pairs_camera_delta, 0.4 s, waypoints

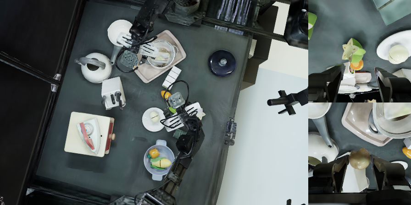R -77 -162 998, -22 46 86, 91 41 2, 43. L 79 22 1025, -31 -39 87, -85 51 -8, 55. Camera 1082, 0 -10 -99

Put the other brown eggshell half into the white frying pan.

R: position x=-18 y=-48 z=+9 rotation rx=+1.0 ry=+0.8 rz=-17.1 grip=-43 | L: position x=+2 y=-8 z=-7 rotation rx=+1.3 ry=+0.9 rz=-0.2 grip=+1
